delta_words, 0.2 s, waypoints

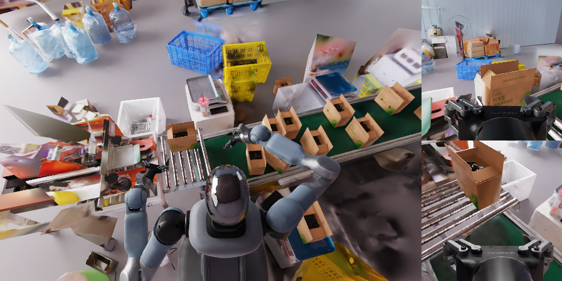R 45 1193 758, -64 71 31, 43 -1 90, 103. L -312 1115 616, 23 28 93, 97 2 -25, 104. Camera 1466, -2 84 54, 100 3 0

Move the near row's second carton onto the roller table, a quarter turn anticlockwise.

R right 39 down 14 near 33 cw 9 open 1
